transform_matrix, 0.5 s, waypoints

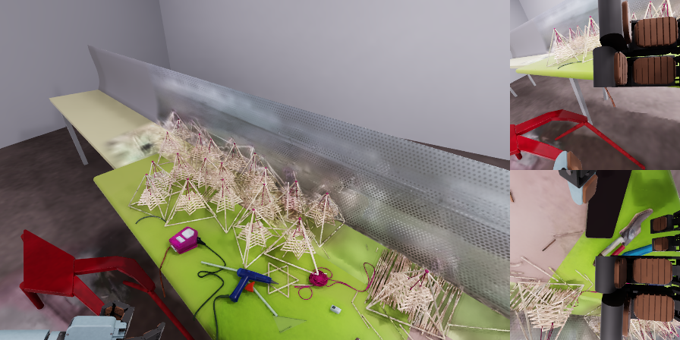R 168 -272 104, 43 -28 -86, -64 -77 -7, 92, tips -75 -59 118, -100 -163 117, -78 -178 113, -14 -82 62, 5 -92 52. L 363 359 27, 82 32 -47, 32 -94 -7, 147, tips -81 47 121, -118 210 87, -92 222 82, -12 82 60, 8 92 52. Base. Camera 53 -2 740, 83 0 -55, 1 -100 1
right matrix: 0.640 -0.638 0.429 0.168 -0.578 -0.767 -0.279 -0.272 0.507 -0.069 -0.859 0.104; gripper: 0.092; thumb: -0.075 -0.059 0.118; index: -0.100 -0.163 0.117; middle: -0.078 -0.178 0.113; ring: -0.014 -0.082 0.062; little: 0.005 -0.092 0.052
left matrix: 0.467 0.323 0.823 0.363 0.091 -0.944 0.318 0.359 0.880 -0.074 -0.470 0.027; gripper: 0.147; thumb: -0.081 0.047 0.121; index: -0.118 0.210 0.087; middle: -0.092 0.222 0.082; ring: -0.012 0.082 0.060; little: 0.008 0.092 0.052
base: 0.000 0.000 0.000

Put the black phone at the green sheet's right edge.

done
